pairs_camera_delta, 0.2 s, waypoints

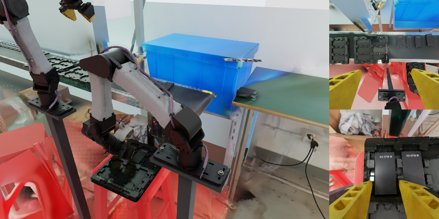R -176 185 933, 27 45 85, 89 22 -40, 51. L -363 -400 940, 22 57 79, 87 25 -42, 94. Camera 439, 0 -86 -50

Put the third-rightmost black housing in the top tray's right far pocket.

R: position x=-1 y=-8 z=-6 rotation rx=-0.4 ry=-0.1 rz=+0.1 grip=-1 | L: position x=+0 y=+0 z=+0
